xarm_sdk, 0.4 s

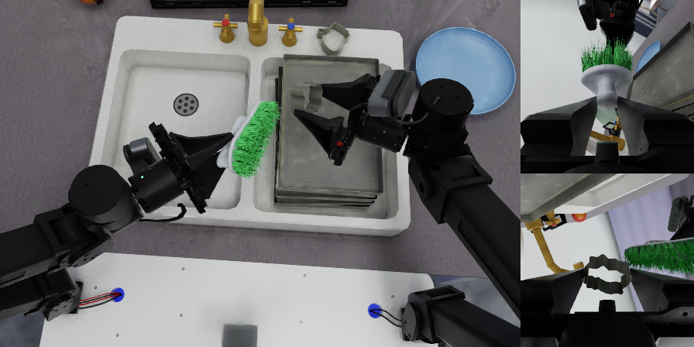R 297 -88 223, 38 91 -18, -86 41 30, 60. L 217 26 231, 59 -80 1, -35 -27 -90, 23. Camera -14 -32 816, 31 2 -95, 7 -100 1
right.set_servo_cartesian([297.0, -87.9, 222.7, 120.8, 69.8, -173.3])
right.set_gripper_position(584)
left.set_servo_cartesian([216.9, 26.5, 230.8, -89.6, -26.2, -143.7])
left.set_gripper_position(221)

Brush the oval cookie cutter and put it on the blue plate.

right.set_servo_cartesian([276.1, -73.1, 241.4, 98.1, 75.6, -190.9])
right.set_gripper_position(186)
left.set_servo_cartesian([217.0, 19.4, 238.1, -90.0, -26.3, -139.5])
left.set_gripper_position(0)
